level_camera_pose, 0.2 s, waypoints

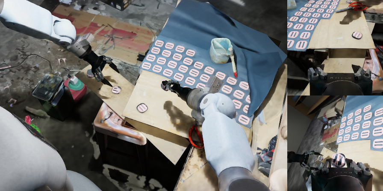R 92 817 597, -43 56 71, 73 68 -10, 41. L -129 928 713, 63 75 -21, -32 1 -95, 80. Camera 963, 0 83 56, 100 0 0
R523704399457556571573568490041 L468732428563575479468501405080

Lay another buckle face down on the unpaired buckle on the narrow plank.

R523701398453549573566575493027 L469724426569569477466502406080
